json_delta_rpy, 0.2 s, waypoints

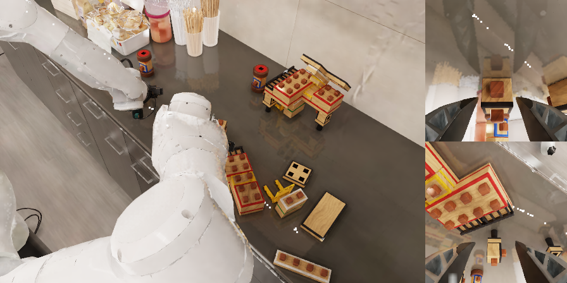R 477 -61 132, 42 26 -87, -53 85 0, 44. L 526 319 24, 45 55 -71, -77 64 0, 43. Camera 133 -458 807, 42 46 -78, 74 -67 0

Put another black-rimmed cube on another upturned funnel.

{"right": {"grip": 0.58}, "left": {"position": {"x": 2.6, "y": 3.4, "z": -6.0}, "rotation": {"roll": -0.1, "pitch": 0.1, "yaw": -0.1}, "grip": 0.58}}
